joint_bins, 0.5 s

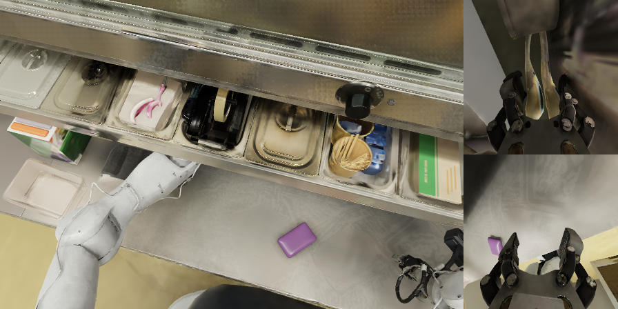R joints -86 48 74 -130 85 31 11, 338 -368 97, 32 -2 -95, -57 -80 -17, 83. L joints 31 -65 -27 -54 127 3 -6, 717 169 48, 92 -33 -20, -16 15 -98, 67. Camera 182 27 864, 41 11 -91, 26 -97 0

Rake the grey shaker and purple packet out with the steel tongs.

128 128 128 128 128 128 128 179 129 143 136 118 129 139 182 60
